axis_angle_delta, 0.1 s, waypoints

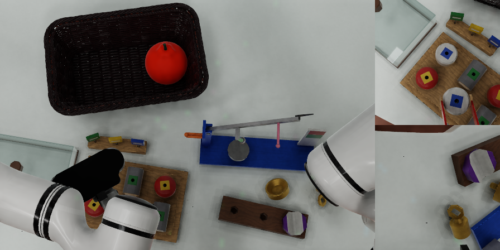R 272 -219 89, 47 18 -87, 44 80 40, 43. L 196 134 137, 15 9 -98, 50 -87 0, 43. Camera 93 41 1025, 29 0 -96, 1 -100 0

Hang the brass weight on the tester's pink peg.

right position: 0.0 0.1 -0.5; rotation: -0.58 -0.02 0.82 23.4; gripper: 4.2
left position: 0.0 0.0 0.0; rotation: -0.05 -0.71 -0.70 0.1; gripper: 3.4
